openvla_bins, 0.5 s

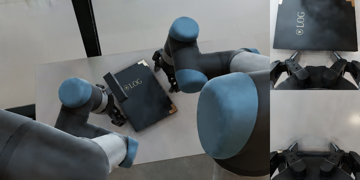R 102 -36 1119, -10 44 89, 52 79 -32, 85. L -61 58 1076, 32 19 93, 52 78 -34, 85. Camera 1029, 0 -39 -92

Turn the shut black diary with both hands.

124 130 127 128 128 128 255 132 127 129 128 128 128 255
